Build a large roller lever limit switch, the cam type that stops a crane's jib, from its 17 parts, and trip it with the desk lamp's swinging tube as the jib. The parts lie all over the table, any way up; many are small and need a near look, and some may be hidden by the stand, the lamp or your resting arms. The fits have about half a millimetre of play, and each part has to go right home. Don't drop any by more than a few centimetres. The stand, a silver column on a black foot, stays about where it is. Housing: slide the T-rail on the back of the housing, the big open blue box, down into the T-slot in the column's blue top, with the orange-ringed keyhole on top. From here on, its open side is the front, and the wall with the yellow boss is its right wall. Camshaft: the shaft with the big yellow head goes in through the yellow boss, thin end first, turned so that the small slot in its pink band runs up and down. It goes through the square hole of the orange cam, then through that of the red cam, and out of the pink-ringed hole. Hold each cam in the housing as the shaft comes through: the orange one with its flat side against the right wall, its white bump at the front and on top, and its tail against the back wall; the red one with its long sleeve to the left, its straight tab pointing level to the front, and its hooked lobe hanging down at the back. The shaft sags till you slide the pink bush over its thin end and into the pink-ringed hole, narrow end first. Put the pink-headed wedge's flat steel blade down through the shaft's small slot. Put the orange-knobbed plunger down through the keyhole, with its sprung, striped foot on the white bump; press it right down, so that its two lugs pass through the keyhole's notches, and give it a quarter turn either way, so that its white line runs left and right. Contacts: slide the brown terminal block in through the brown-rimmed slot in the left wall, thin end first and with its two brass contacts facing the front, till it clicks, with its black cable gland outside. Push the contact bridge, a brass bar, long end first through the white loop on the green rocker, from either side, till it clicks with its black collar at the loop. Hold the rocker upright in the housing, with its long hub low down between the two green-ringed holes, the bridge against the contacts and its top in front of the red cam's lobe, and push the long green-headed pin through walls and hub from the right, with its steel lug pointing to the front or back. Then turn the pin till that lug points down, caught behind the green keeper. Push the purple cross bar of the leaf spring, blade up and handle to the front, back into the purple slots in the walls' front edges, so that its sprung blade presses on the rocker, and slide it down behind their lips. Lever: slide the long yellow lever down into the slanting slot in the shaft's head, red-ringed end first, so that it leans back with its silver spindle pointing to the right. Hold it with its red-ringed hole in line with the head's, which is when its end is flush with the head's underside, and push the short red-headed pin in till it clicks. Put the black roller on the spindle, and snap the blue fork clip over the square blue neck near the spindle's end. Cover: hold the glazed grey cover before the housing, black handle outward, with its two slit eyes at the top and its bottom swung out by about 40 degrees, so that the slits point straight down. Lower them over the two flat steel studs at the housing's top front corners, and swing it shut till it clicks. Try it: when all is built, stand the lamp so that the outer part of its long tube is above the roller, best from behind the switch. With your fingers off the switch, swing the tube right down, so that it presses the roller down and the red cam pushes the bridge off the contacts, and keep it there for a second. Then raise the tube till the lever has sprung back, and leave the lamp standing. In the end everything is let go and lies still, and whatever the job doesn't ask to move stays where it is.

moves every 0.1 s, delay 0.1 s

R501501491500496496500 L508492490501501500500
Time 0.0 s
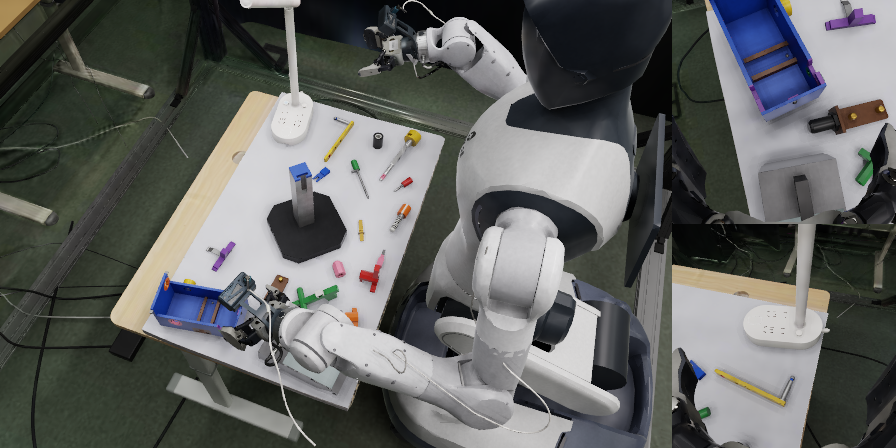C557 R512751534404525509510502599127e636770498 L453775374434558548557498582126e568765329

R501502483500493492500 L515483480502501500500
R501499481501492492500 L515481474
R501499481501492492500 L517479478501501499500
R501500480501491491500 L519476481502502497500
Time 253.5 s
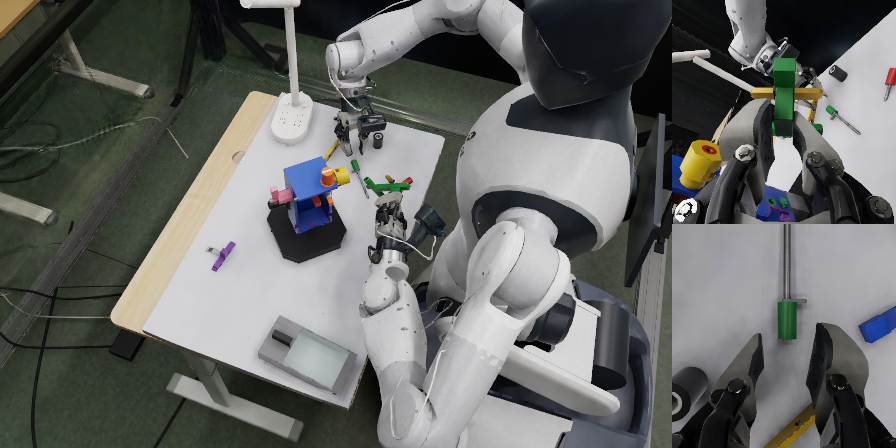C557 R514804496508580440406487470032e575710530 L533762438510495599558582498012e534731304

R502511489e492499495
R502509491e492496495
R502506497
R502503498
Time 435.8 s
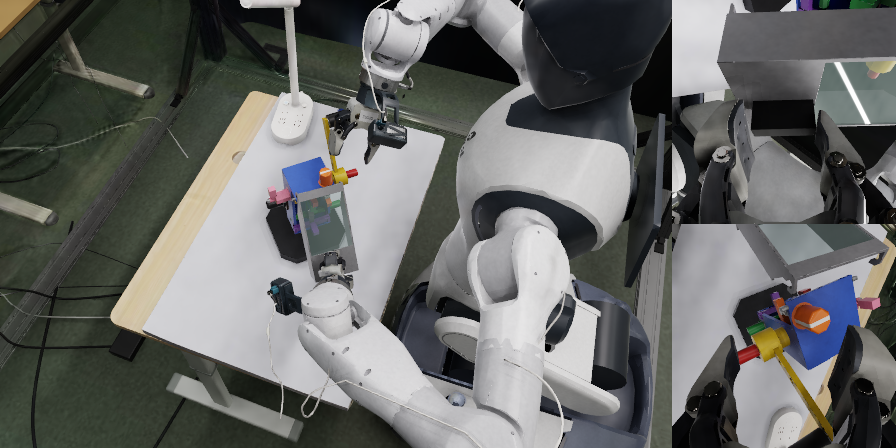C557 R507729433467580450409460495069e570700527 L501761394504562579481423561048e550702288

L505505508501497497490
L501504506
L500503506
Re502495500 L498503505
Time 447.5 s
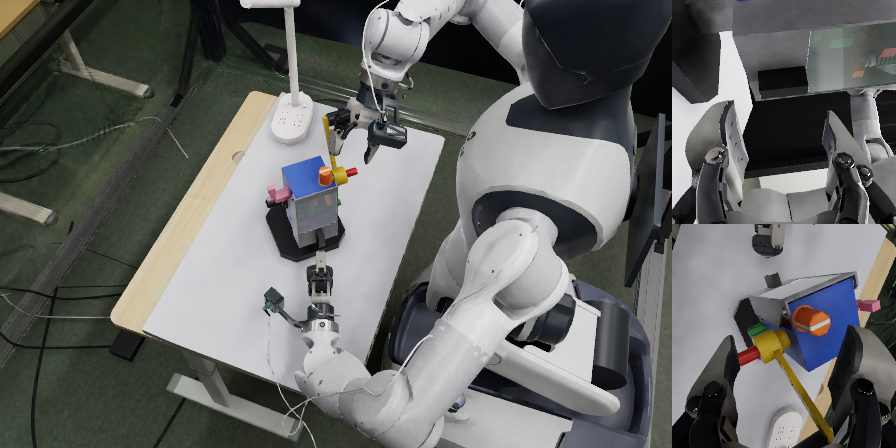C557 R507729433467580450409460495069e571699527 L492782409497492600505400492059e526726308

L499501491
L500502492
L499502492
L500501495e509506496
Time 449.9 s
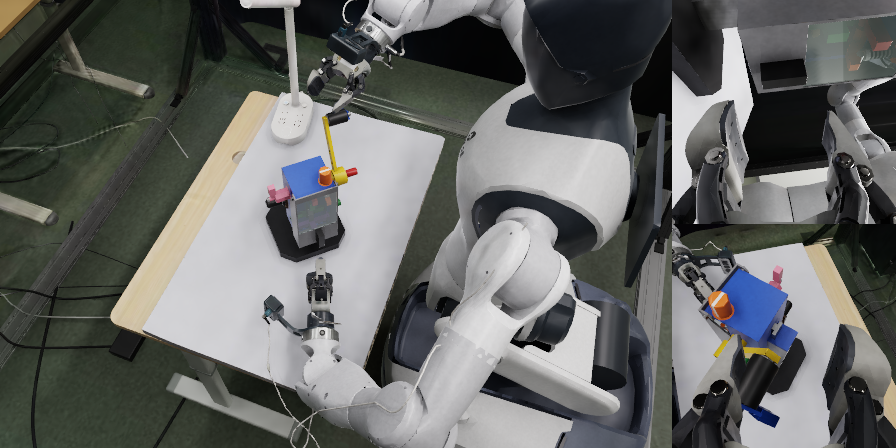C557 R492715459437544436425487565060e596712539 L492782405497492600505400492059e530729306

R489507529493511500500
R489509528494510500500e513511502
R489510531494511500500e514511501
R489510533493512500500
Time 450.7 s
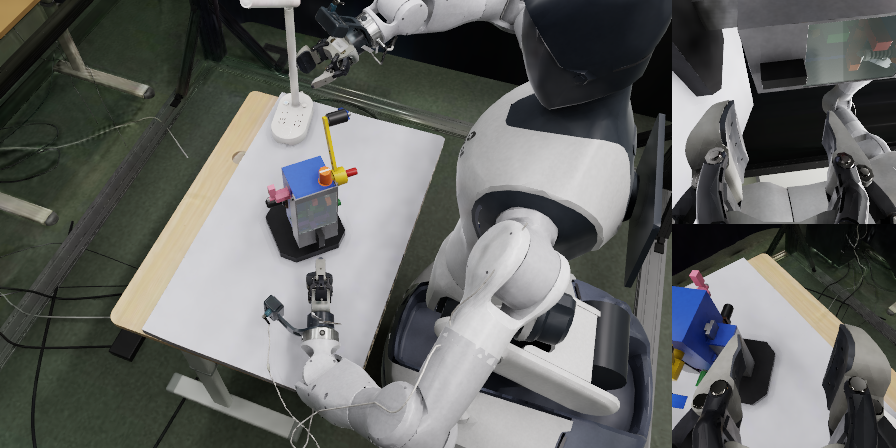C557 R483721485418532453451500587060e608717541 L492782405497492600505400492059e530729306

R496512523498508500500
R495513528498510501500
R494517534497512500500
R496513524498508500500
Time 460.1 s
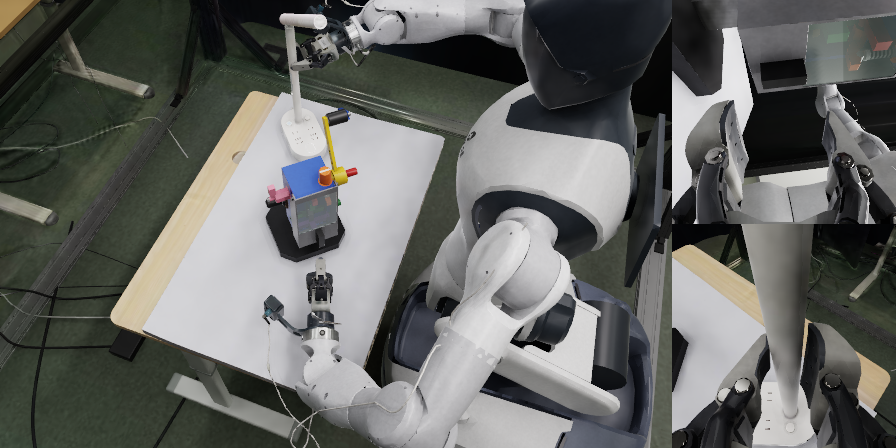C557 R472751527409524465465502594023e607725539 L492782405497492600505400492059e530729306

R498496500
R498496500
R499496500
R499496500
R499496500
R499496500
R499496500
R499496500
R499496500
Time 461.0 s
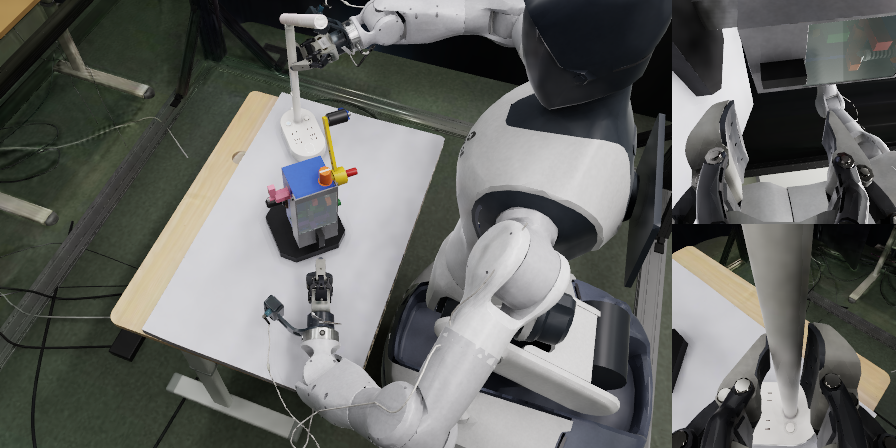C557 R472751527409523465465502594023e607725539 L492782405497492600505400492059e530729306

R499497500
R499497500
R499498500
hold
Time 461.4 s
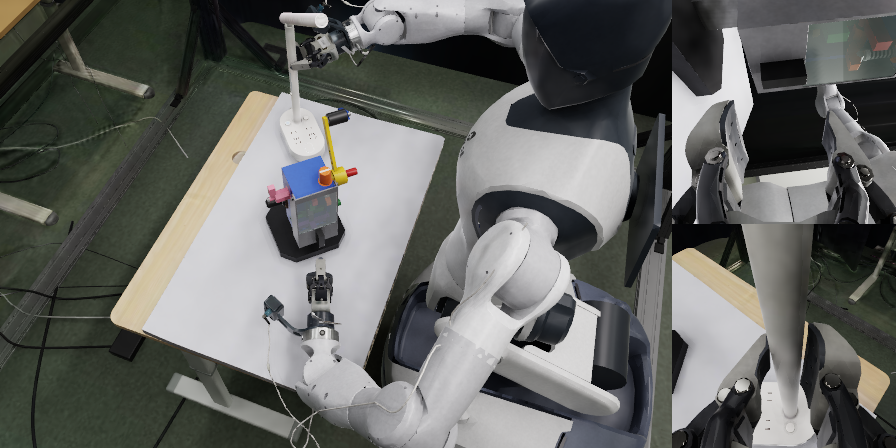C557 R471751527409523465465503594023e607725539 L492782405497492600505400492059e530729306

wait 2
R500497500
R499495500
R499496500500500499525
R500498499500500499525
R500501499501500500521
R502509500501500498505
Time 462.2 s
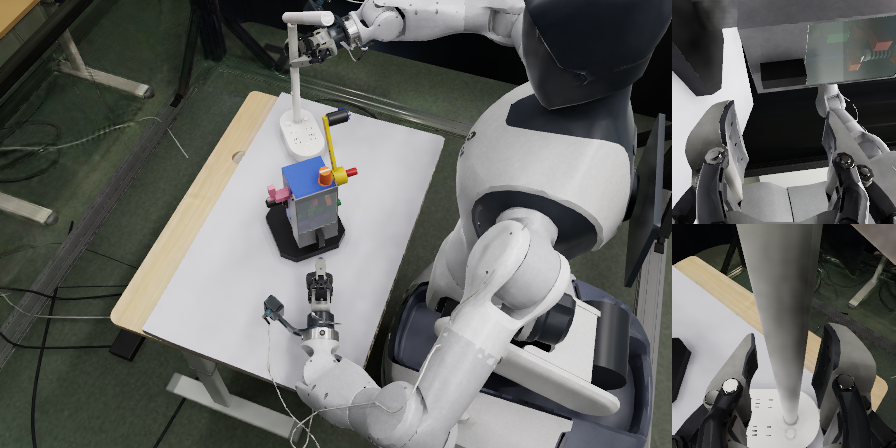C557 R470747526409521465465502594046e606725539 L492782405497492600505400492059e530729306

R502511501
R502511500
R502511500
R502510500
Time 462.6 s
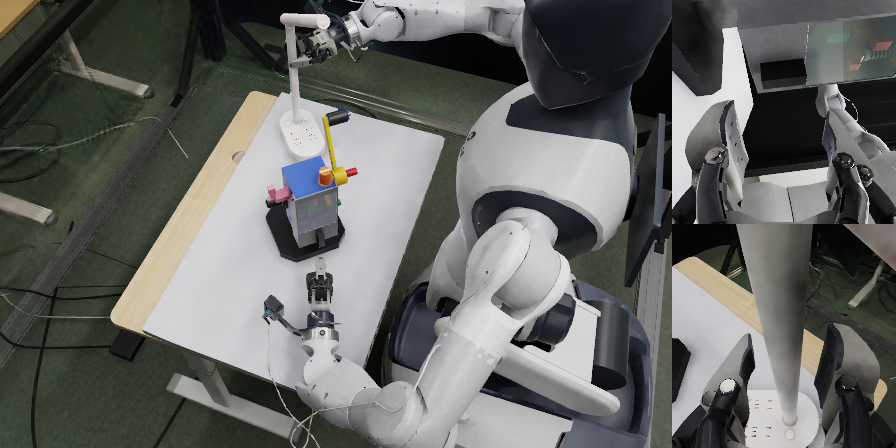C557 R470747527409521465465503594046e606725539 L492782405497492600505400492059e530729306

R502510500
R502511500
R502511500
R502510500
R502510500
R502510500
R502510500
R502511500
R502508500
R501506500
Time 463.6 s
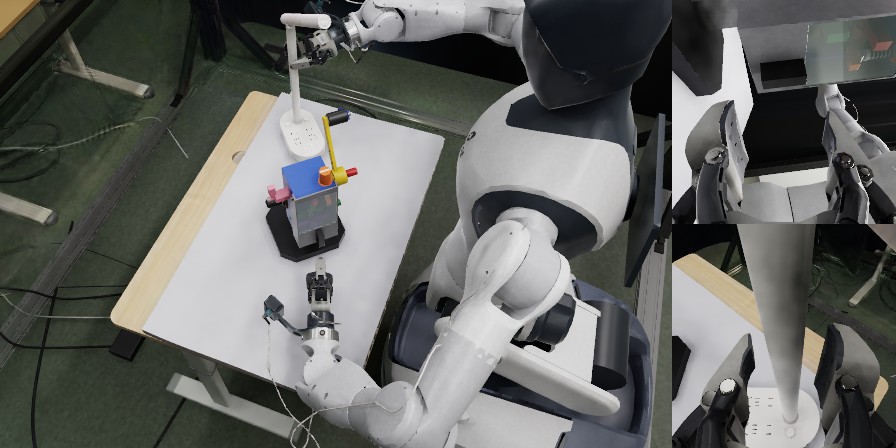C557 R471748526409522465465503594046e606725539 L492782405497492600505400492059e530729306

R501505501
R501505501
R501505500
R501504500
R501504500
R501504500
R501504500
R501504500
R501504500
R501503500
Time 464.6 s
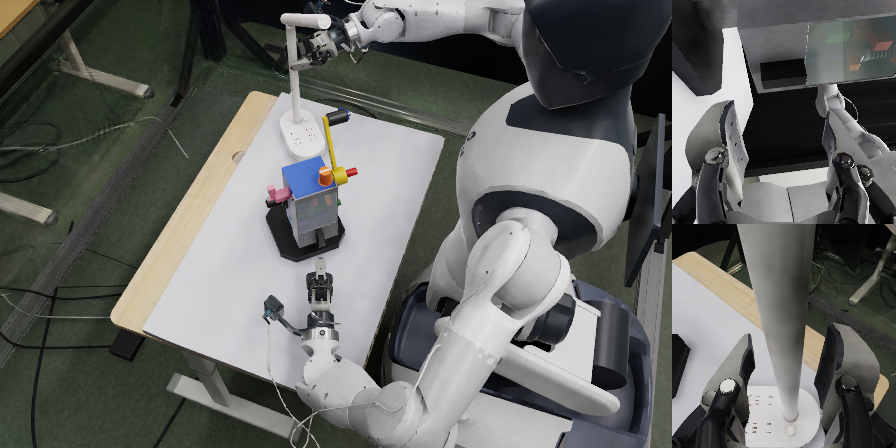C557 R471749526409523465465503594046e607725539 L492782405497492600505400492059e530729306

hold
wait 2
R509498504
R518496507
R523494509
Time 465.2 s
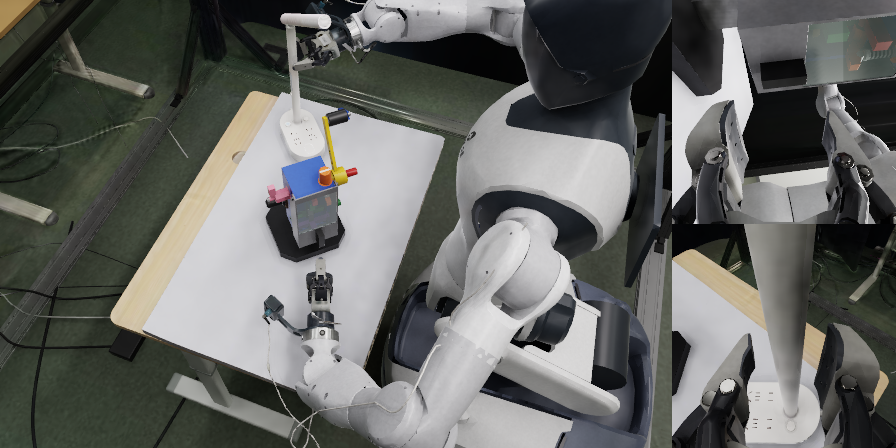C557 R473749527409523466465503594046e609724539 L492782405497492600505400492059e530729306

R523493508
R519472507506498504513
R515452506511495507513
R509438500514494511509
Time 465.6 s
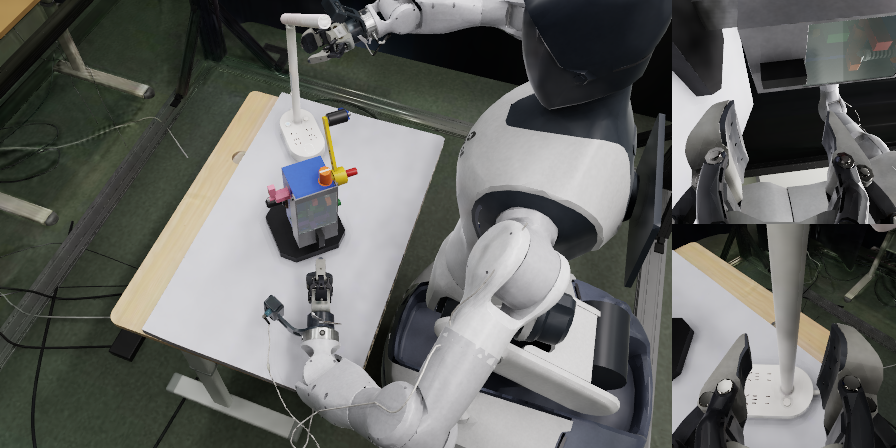C557 R482740530409523464462494592058e617720540 L492782405497492600505400492059e530729306

R505440495516494511500
R502445486516493511500
R500447483516493511500
R499453479516494511500
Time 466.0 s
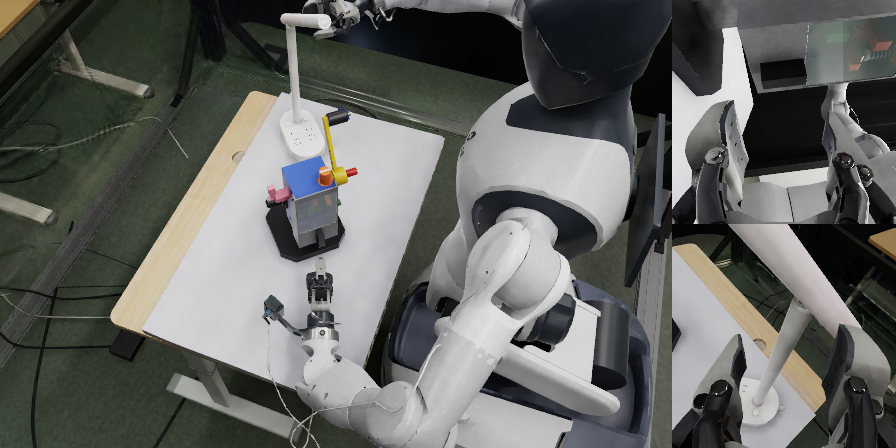C557 R484722528410519461457471586059e619717541 L492782405497492600505400492059e530729306

R498456476516494511500
R499462475516494511500
R500465475517494511500
R504472476517495510500
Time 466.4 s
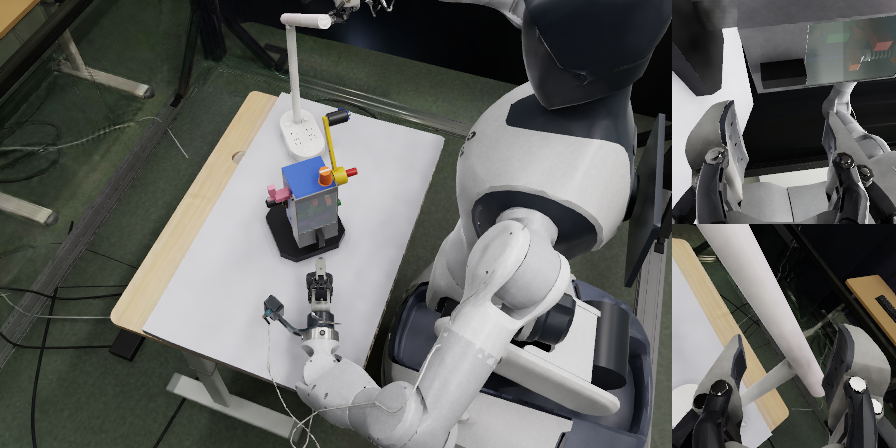C557 R483706518410515458458443570059e617716541 L492782405497492600505400492059e530729306

R507475476516495510500
R508485484512496508500e503503500
R508493492508498505500e504503499
R508499496506499503500
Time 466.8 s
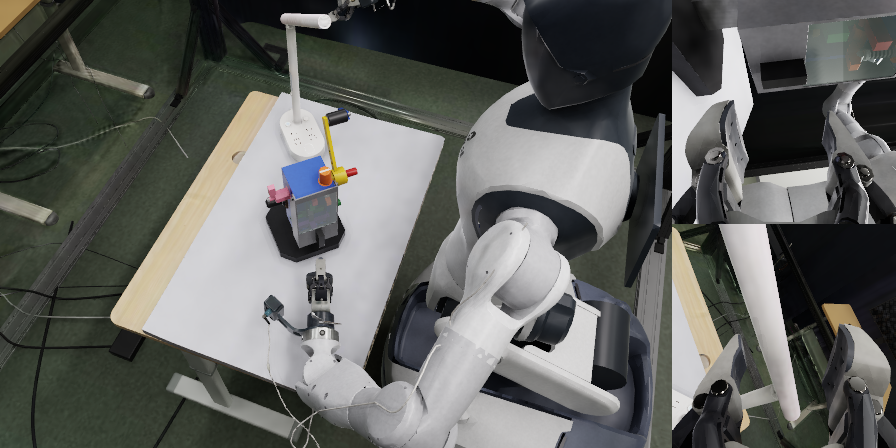C557 R486700512411514457461427556059e617715541 L492782405497492600505400492059e530729306

R507499496505498503500
R507499496505498503500
R507500497505499503500
R505499497503500502500
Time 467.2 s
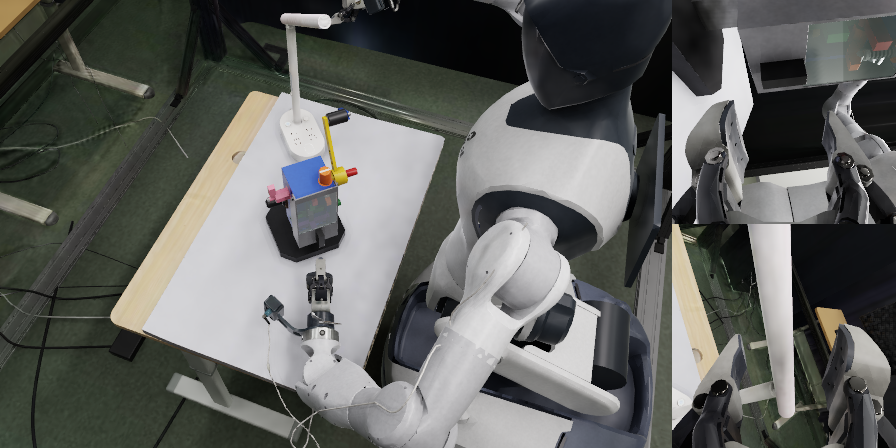C557 R489700510411513456463421550059e620715541 L492782405497492600505400492059e530729306

R502499499
hold
hold
hold
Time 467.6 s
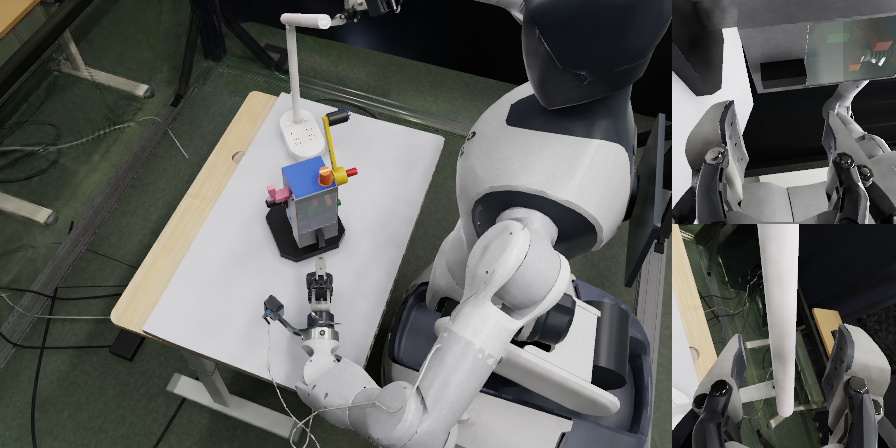C557 R489700510411513456464421549059e620715541 L492782405497492600505400492059e530729306

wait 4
R493502496501500500494
R488504493501501500494
R487505490501501500492
R492504493501501500495
R493503493
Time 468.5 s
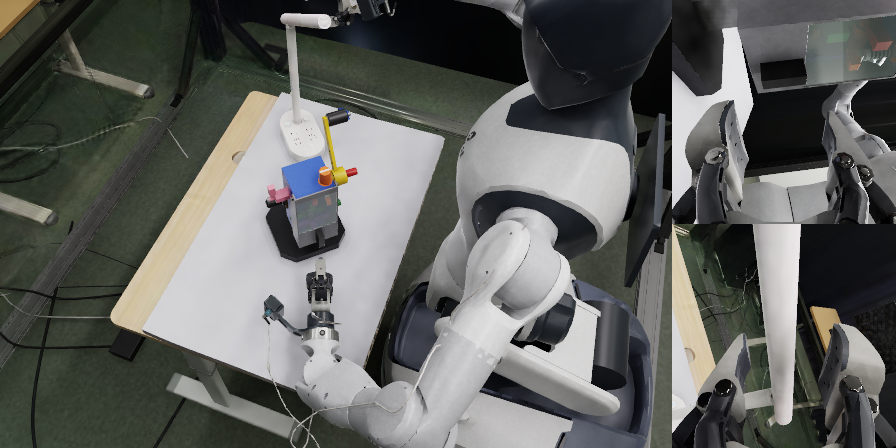C557 R485701508410514458465420549052e617716541 L492782405497492600505400492059e530729306

R493502495
R492502495
R492502496
R495501497
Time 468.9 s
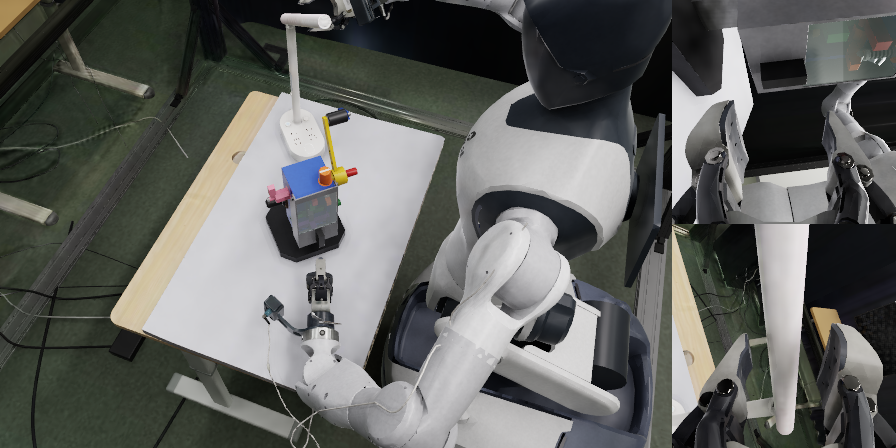C557 R482702506410514458465420549050e614717541 L492782405497492600505400492059e530729306

R495501497
R494501497
R495500497500499500494
R498499499500499500494
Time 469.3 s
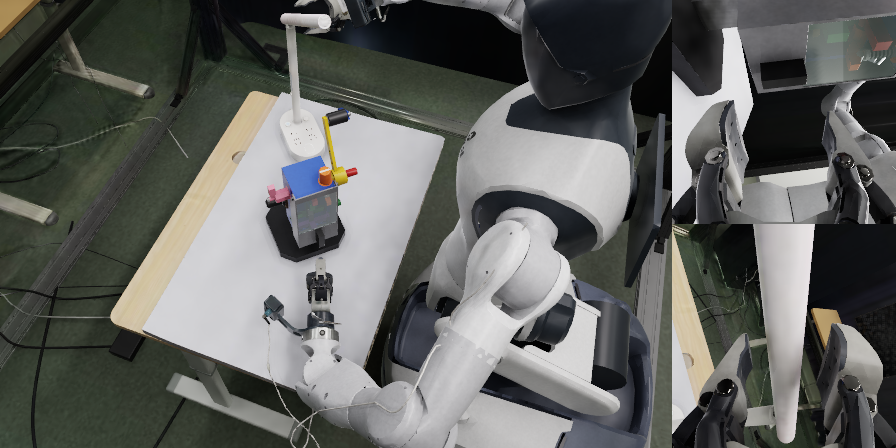C557 R481702505410514458465420549048e612717541 L492782405497492600505400492059e530729306

R499499499500500500488
R500500498500500500488
R500500498500500500488
R500500498500500500488
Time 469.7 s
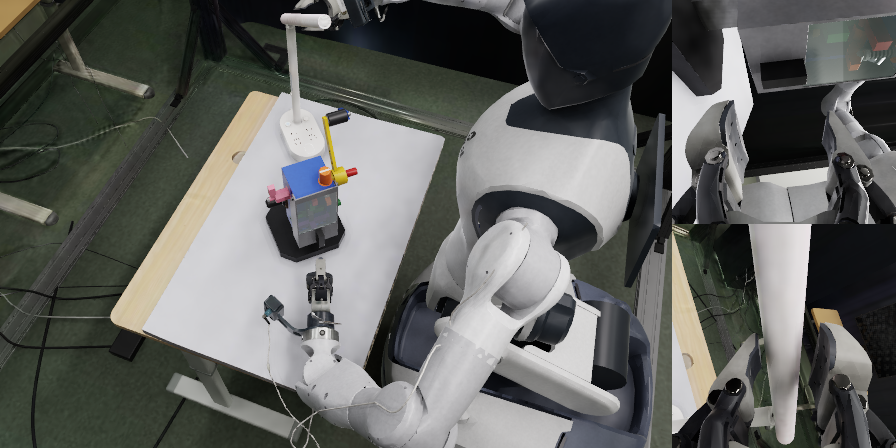C557 R480702506410514458465420549035e612717541 L492782405497492600505400492059e530729306

R500500499500500500488
R500500499500499500488
R500499499500499500488
R500498499500500500494
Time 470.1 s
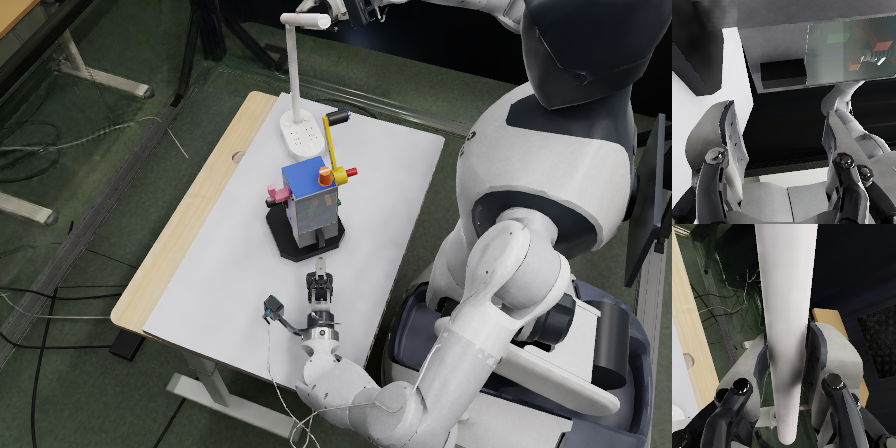C557 R480702505411514457464420549025e612717541 L492782405497492600505400492059e530729306

R500498499500500500494
R500499499500500501494
R500499499500500501504
hold
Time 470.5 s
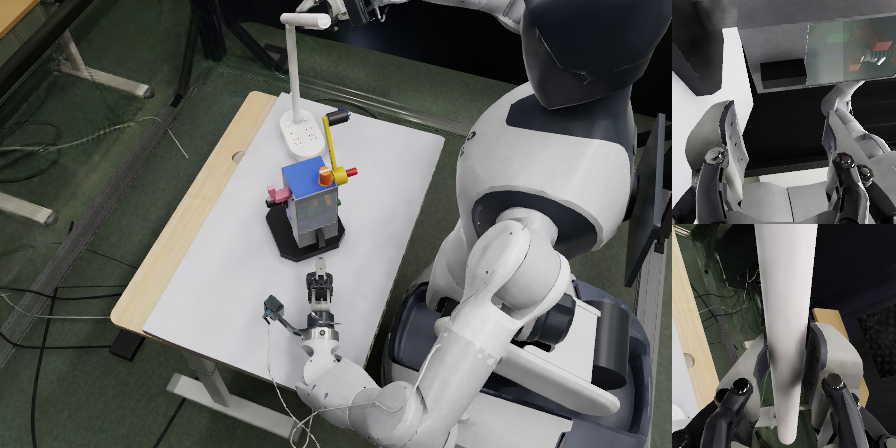C557 R480702505410514458464420549025e612717541 L492782405497492600505400492059e530729306

hold
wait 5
R501504496507500502500
R503510492513500504500
R504514490515499506500
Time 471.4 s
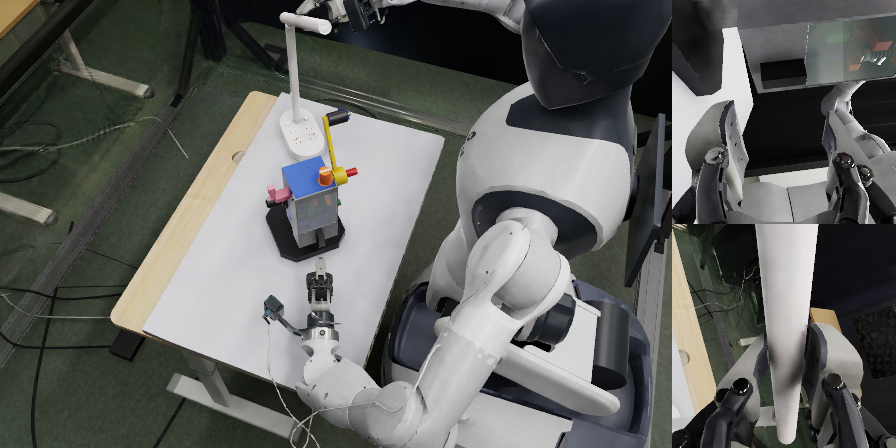C557 R481704504410515459467415541025e613717541 L492782405497492600505400492059e530729306

R503515491515499506500
R503516492515500505500
R503516492515500505500
R503517494515500505500
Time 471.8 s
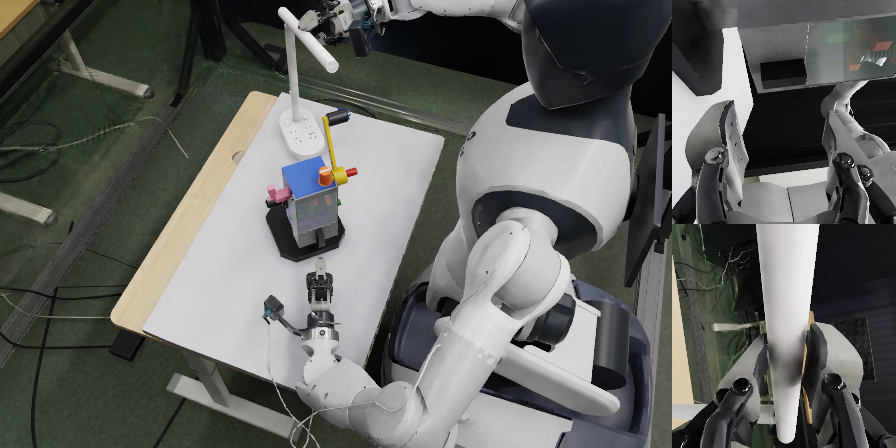C557 R482710501409516462474406523025e615718541 L492782405497492600505400492059e530729306

R502517495515500505500
R502518496515500505500
R501518497515500505500
R501514498512500504500
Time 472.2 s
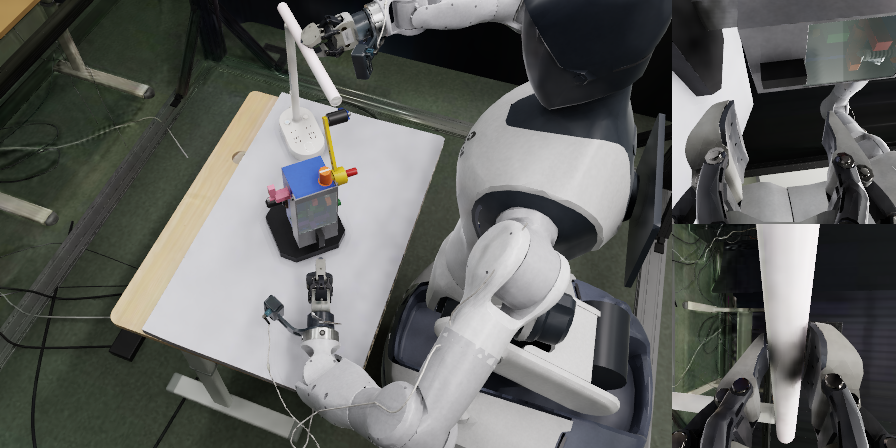C557 R482716499408517466481402502025e616718541 L492782405497492600505400492059e530729306

R501510499508500503500
R501509500507500502500
R500509500507500502500
R500509500507500502500
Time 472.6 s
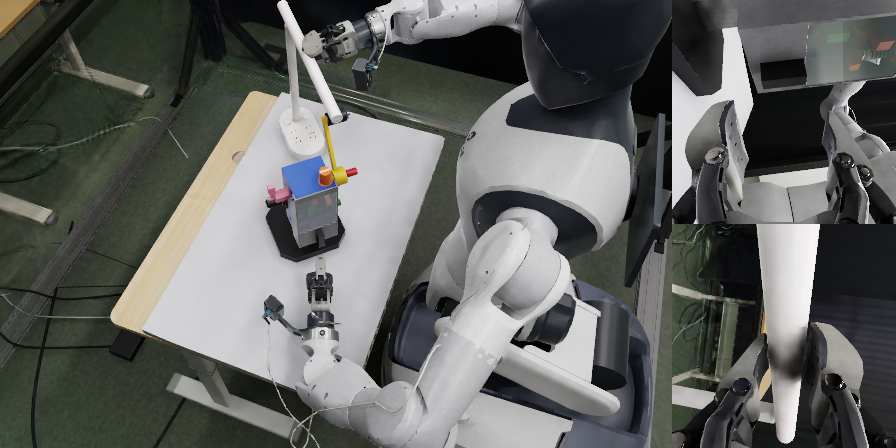C557 R483720499407517467486402490026e617719541 L492782405497492600505400492059e530729306

R500509501507501502500
R500507501504501501500
R500507501504500501500
R500508502506500501500
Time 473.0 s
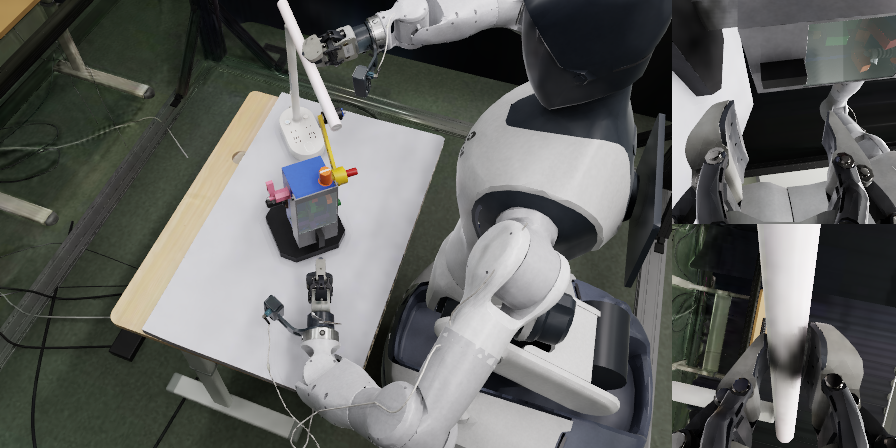C557 R483723499406516469489402482026e618719541 L492782405497492600505400492059e530729306

R500507502504501501500
R500507502504501501500
R500508501506500501500
R500507501504500501500
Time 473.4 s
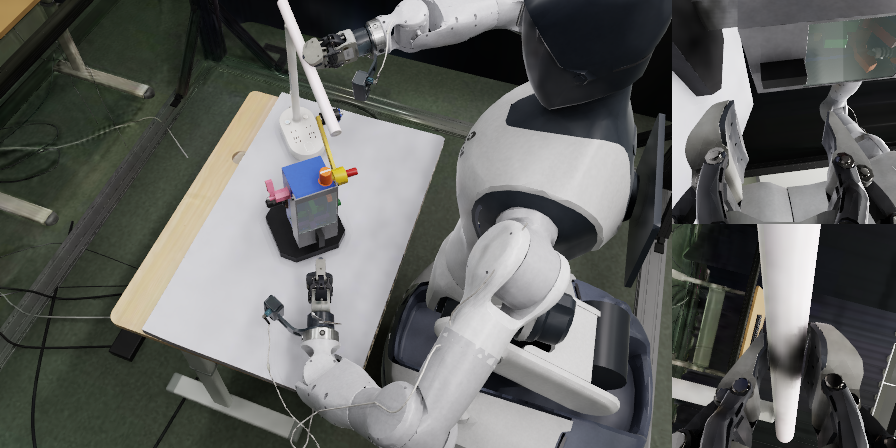C557 R482725499406516470491404474026e618719540 L492782405497492600505400492059e530729306

R500504501
R500502501
R500502501
R500502501
